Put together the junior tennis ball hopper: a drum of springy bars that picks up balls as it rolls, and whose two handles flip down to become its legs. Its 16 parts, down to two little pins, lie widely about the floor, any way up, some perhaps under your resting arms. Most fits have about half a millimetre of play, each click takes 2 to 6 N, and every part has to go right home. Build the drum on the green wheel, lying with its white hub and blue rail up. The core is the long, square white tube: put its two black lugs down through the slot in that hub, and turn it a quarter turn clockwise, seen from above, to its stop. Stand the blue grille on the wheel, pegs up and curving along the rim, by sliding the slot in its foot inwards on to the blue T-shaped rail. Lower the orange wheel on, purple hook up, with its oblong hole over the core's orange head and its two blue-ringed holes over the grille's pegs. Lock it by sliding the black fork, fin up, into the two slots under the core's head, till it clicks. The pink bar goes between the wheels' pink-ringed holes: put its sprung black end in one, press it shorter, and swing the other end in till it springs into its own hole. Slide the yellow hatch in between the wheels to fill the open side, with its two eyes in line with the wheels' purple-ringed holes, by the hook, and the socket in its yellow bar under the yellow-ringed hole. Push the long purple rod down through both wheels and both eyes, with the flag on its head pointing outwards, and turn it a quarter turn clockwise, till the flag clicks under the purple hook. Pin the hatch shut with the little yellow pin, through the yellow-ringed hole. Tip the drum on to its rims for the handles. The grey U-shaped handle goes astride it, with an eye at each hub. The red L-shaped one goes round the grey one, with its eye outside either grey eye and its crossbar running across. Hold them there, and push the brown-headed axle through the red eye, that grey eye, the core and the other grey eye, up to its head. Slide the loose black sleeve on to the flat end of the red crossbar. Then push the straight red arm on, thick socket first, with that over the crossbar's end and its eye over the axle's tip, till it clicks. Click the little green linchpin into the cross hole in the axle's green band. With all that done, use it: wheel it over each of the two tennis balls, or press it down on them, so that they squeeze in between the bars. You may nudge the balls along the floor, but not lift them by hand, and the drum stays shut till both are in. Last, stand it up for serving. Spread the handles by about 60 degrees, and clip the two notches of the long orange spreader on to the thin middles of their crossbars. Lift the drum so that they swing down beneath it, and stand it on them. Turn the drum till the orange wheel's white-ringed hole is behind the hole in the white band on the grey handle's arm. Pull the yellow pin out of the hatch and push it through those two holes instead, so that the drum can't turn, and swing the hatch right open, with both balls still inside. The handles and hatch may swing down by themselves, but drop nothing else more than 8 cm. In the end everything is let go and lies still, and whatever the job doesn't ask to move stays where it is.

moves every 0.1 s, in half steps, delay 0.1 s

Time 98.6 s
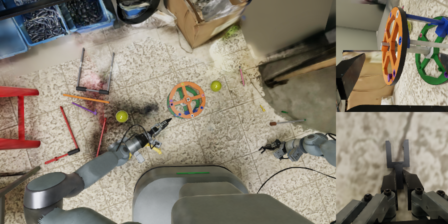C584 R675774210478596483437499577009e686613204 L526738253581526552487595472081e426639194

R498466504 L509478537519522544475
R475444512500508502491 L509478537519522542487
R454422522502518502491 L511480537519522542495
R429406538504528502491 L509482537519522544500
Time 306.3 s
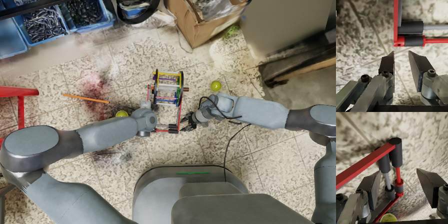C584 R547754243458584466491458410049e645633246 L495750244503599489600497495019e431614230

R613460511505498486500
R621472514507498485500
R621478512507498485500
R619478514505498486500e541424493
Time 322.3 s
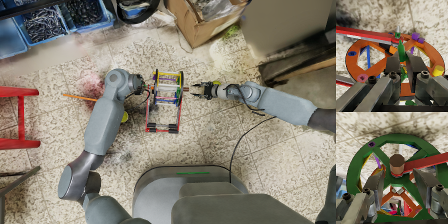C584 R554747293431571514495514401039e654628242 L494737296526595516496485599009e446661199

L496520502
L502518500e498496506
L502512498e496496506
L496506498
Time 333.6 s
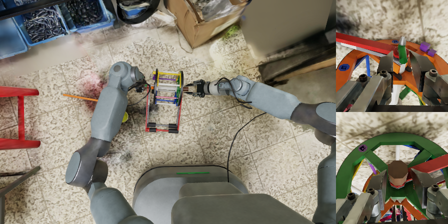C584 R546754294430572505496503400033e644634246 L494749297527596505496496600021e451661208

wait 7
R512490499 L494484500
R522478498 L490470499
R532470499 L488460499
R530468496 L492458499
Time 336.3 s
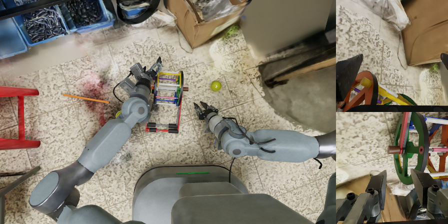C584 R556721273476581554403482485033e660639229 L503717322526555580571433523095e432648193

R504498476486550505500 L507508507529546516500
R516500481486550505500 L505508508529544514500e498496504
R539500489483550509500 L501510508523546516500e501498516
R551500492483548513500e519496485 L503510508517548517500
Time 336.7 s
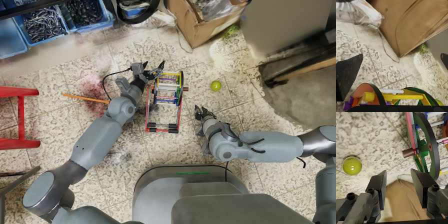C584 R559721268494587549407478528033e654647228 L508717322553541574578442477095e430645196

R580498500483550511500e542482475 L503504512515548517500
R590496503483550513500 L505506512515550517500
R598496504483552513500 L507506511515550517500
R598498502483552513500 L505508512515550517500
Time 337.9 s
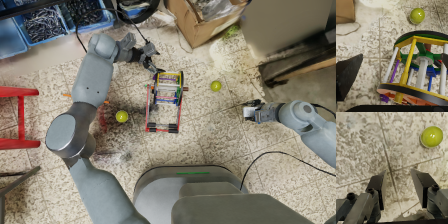C584 R617720267483598514492485599033e685623192 L517720319573568494519472406095e452634239

R638502505492530519500e532402454 L507506485491538537500
R642504503492530519500e523410470 L508510479487536541500
R644504506492530519500 L514508475486536543500
R644506502490530519500 L512508473486534545500
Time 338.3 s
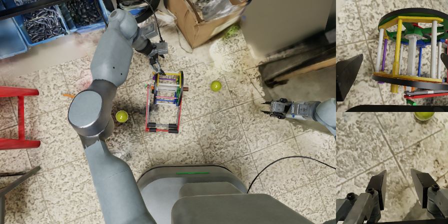C584 R639720268470594513512490599033e690608184 L519722315550582473503467406095e465628252

R642504503492530519500 L508512477489528537500
R644504502493530517500 L508516481492522527500
R592504499495518508500 L497518488497510516500
R540502501498506500500 L486520495501504510500
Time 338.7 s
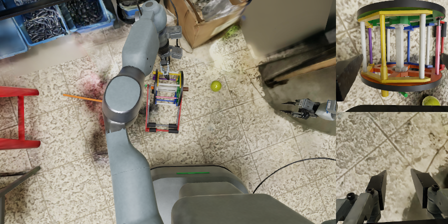C584 R667721269460590516533498594033e691604182 L523725309523588459494459409095e482623259

L492518495
L501518492
L500512496
L500504498
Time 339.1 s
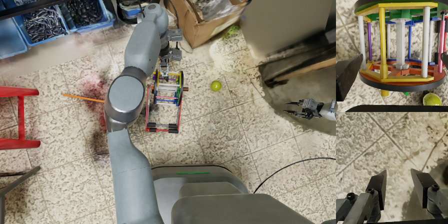C584 R667721269459590515533499594033e691604182 L522728308523589459494460409095e482623259

hold
hold
L496502502
L496502502
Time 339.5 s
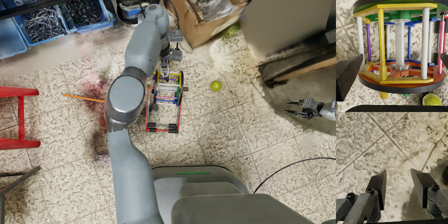C584 R667720269459590515533499594033e691604182 L522728308522589459494459409095e483623259

Le508494503
Le508494503
L496500502
L504498502
L506498500
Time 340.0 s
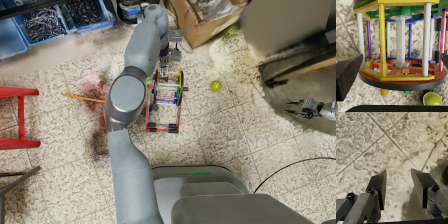C584 R667720269459590515533499594033e691604182 L521728308521589459494460409095e483622260

hold
hold
hold
hold
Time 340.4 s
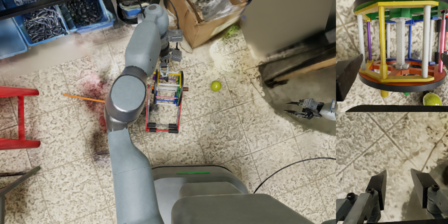C584 R667720269459590515533499595033e691604182 L522728308522589459494460409095e483622260

L505520490
L507534483500498498500
L506538472
L500526480500496500500
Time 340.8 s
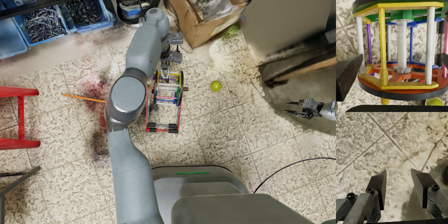C584 R667720269459590515533499595033e691604182 L523732306523589460494460408095e482624259

L503520488
L505518488
L507518489
L507516491
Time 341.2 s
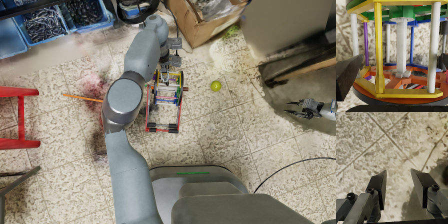C584 R667720269459590515533499595033e691604182 L523736304523589461496461408095e481626258

L507516493
L502510494
L498498500500500498460e502488504
L496490504500500498460e500482506
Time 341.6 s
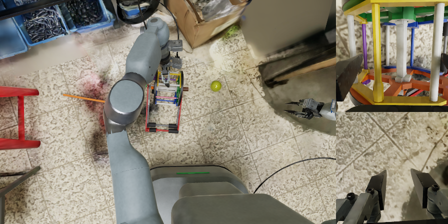C584 R667720269459590515533499595033e691604182 L525738303524589461495460408090e481626258

L486494505500502504460
L494498502500500502460
L496500500500500502460
L496500500500500500460
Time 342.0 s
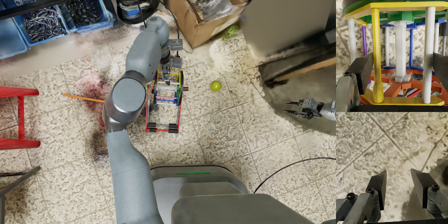C584 R667720269459590515533499595033e691604182 L524737303524589460495461408068e481625259

L496500500
L496500500
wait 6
L498456500
L500410500
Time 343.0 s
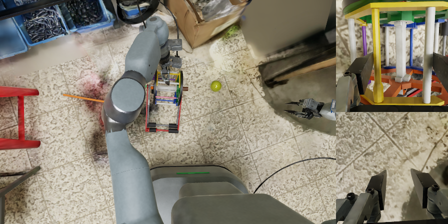C584 R667720269459590515533499595033e691604182 L523735302523589460496460408068e478622258

L496398498
L499412488502504494490
L481448464504506494490
L465472457506506496490
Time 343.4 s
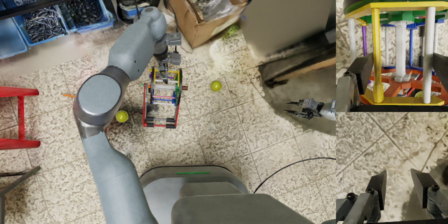C584 R667720269459590515533499595033e691604182 L519720301524589462495462408068e466612257

L473486460504506498490e449466480
L475492458504506496490e454468478
L466492453504508496490
L452496448504506498490
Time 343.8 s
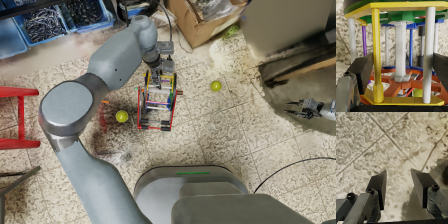C584 R667720269459590515533499595033e691604182 L511718294524591465491466406068e453605252

L456498448506506498490
L460492447506508496490
L458494448506508496490
L458496448506506498490
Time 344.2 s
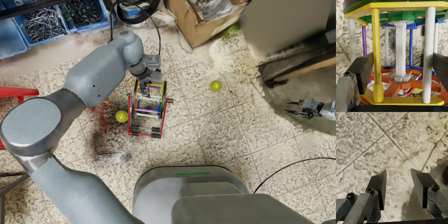C584 R667720269459590515533499595033e691604182 L499718284523592469488471405068e440601242

L458494448506506498490
L460494449506506496490
L458494450506506496490
L456496450506506496490
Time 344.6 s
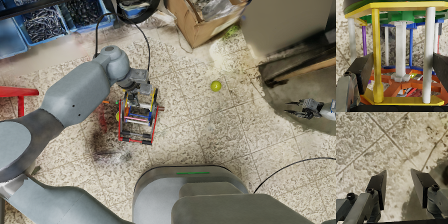C584 R667720269459590515533499595033e691604182 L488718274522594473484476404068e429598230

L462496455506506496490
L459496459510510497490
L457494460514512495490
L459494465512510495490e464500419
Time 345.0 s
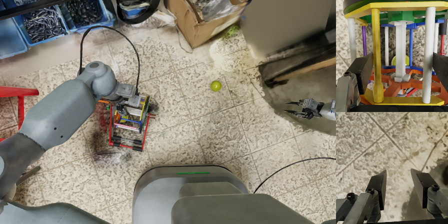C584 R667720269459590515533499595033e691604182 L476717264522595479477484404068e420596216

L484496479506506496490
L491494485506506495490
L487494487510508495490
L477496486510504497490
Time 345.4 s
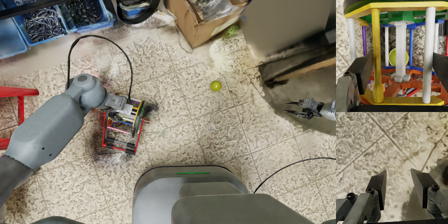C584 R667720269459590515533499595033e691604182 L471717260523596483473490404068e416596206

L487496489508506497490
L493496491506506496490
L495496494504504496490
L494496496504502496490
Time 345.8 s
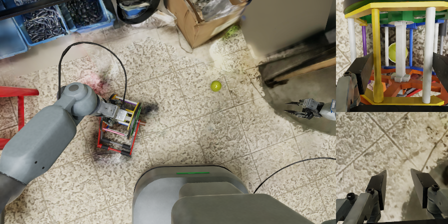C584 R667720269459590515533499595033e691604182 L466717257524596487469495405068e414596198

L492498497504502498490
L492498495504504498490
L496496496504504498490
hold
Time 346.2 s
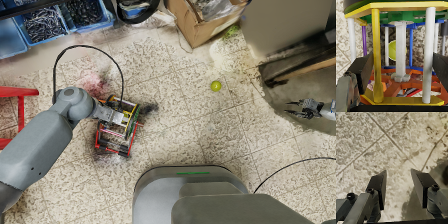C584 R667720269459590515533499595033e691604182 L464717255524596489468498405068e413596194

L506496504
L506498504
L506498504
L506496504
L506496504
L506498504
L504498504
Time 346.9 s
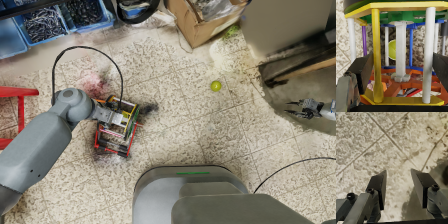C584 R667720269459590515533499595033e691604182 L464717255525596490467498406068e413596193

L504498502
hold
hold
L502518504
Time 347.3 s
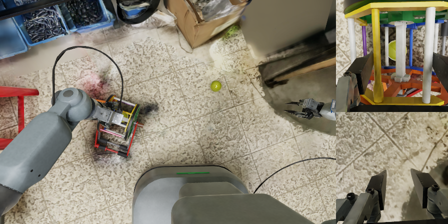C584 R667720269459590515533499595033e691604182 L464717255525596490467498406068e413596194

L504536504
L502546496
L499548490
L497532488
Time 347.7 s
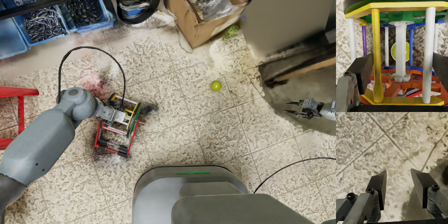C584 R667720269459590515533499595033e691604182 L466723258525596491467500406068e414597198

L495522488
L496522494
L497528492
L497528490
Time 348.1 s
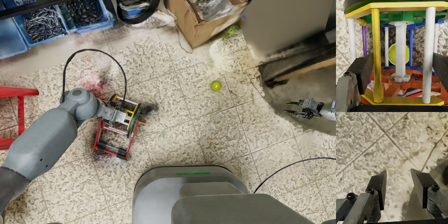C584 R667720269459590515533499595033e691604182 L466727257525596491467500406068e415598201

L495518490
L497518490
L497520490
L495520490
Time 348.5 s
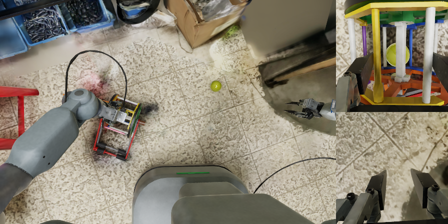C584 R667720269459590515533499595033e691604182 L466731258525596491467500406068e415599203

L495520490
L495520490
L495520488e500512500
L495514488e500510496
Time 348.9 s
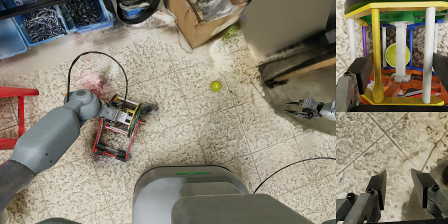C584 R667720269459590515533499595033e691604182 L466734257525596491467500406068e416600204

L495508492
L494504496
L495502494
L496502494
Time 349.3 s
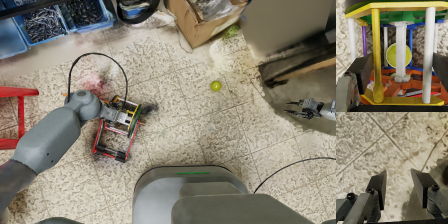C584 R667720269459590515533499595033e691604182 L466734257525596490467499406068e416601204

L496502494
L496502496
L498502496
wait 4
L500458500
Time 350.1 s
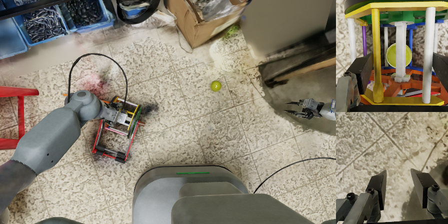C584 R667720269459590515533499595033e691604182 L465735256525596490467499406068e416600203

L500416500
L513406515
L528414524506502496490
L552446526511504493490
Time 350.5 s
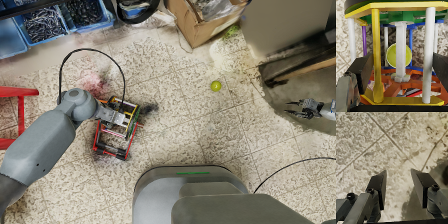C584 R667720269459590515533499595033e691604182 L465721255524596489467497406068e414597197

L568474530513506493490
L551488518508504495490
L551494518508504495490e503512510
L558500523510504495490
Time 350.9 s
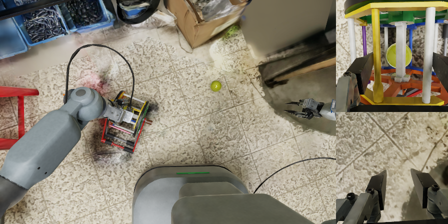C584 R667720269459590515533499595033e691604182 L475716259527596494465505407068e414597197

L574498524511506491490
L576498524511508491490
L572500524511506493490
L572500524511506493490
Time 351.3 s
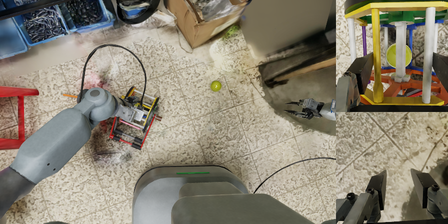C584 R667720269459590515533499595033e691604182 L490716264532595501462514409068e415600203

L572498524513506493490
L574498526513506493490
L572498524511506493490e514526529
L574498524511506493490e514528529
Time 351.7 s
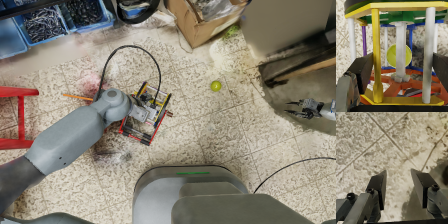C584 R667720269459590515533499595033e691604182 L502717268535593506459521411068e418602209

L576498526513506491490
L576496524513506491490
L572498524511506493490
L574498526511506493490
